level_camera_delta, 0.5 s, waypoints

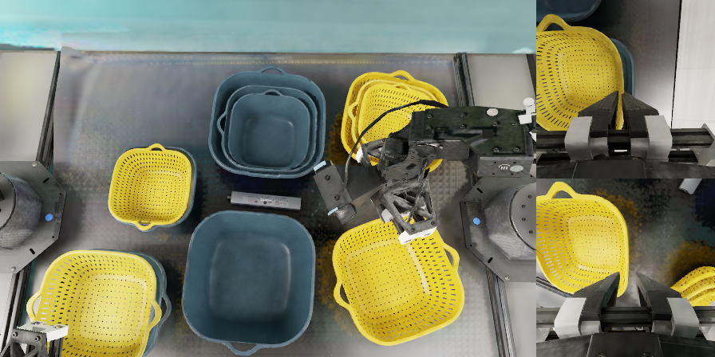R 200 590 131, 5 97 -22, -30 23 93, 20. L -234 555 -95, 23 96 18, -8 20 -98, 2. Camera 716, 3 96 29, 100 -3 0

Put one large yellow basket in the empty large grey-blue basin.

R506514494499498497501 L490510504502499501498
